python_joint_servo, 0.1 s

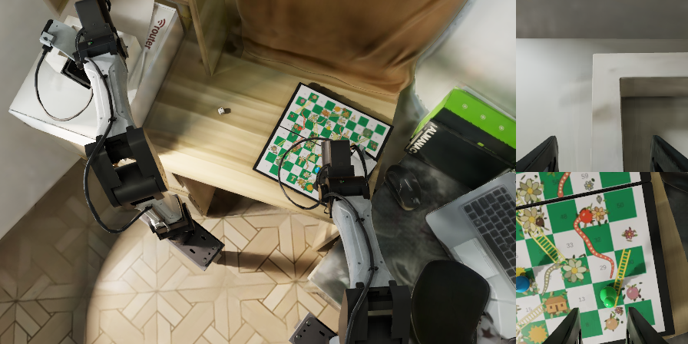R joints 41 102 71 -44 13 39, 308 -10 134, 33 0 -94, 0 -100 0, 30. L joints 57 93 77 -42 -35 -42, 139 618 255, -24 68 -70, 94 33 0, 59. Camera 4 -3 1170, 20 16 -97, 62 -79 0
right.servo_j([0.723, 1.786, 1.240, -0.770, 0.222, 0.688])
right.gripper.move(0.030)
left.servo_j([0.990, 1.629, 1.347, -0.728, -0.610, -0.731])
left.gripper.move(0.059)

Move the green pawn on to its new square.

right.servo_j([0.713, 1.803, 1.217, -0.736, 0.225, 0.690])
right.gripper.move(0.029)
left.servo_j([0.987, 1.592, 1.457, -0.809, -0.605, -0.740])
left.gripper.move(0.060)
